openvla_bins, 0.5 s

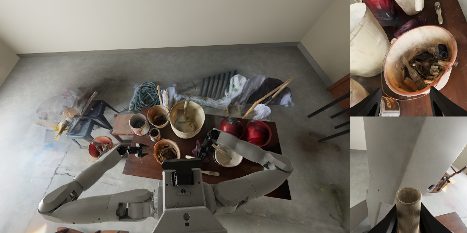R 160 301 949, -52 83 -19, -84 -54 -7, 25. L -226 276 1140, 84 12 52, -9 99 -7, 60. Camera 1450, 0 -47 -88

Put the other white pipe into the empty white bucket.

199 77 123 101 204 150 0 128 128 128 128 128 128 171
